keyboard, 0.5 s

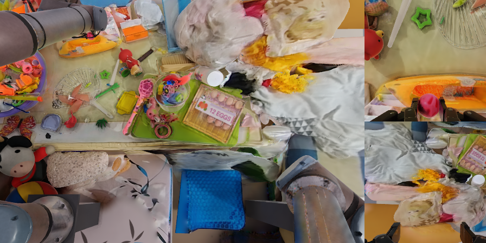R 482 324 296, 1 87 49, -100 2 -1, 87. L -429 850 700, -3 99 10, -97 0 -24, 33. Camera 958, 0 95 31, 100 0 0

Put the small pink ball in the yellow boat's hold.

L> f1 x33
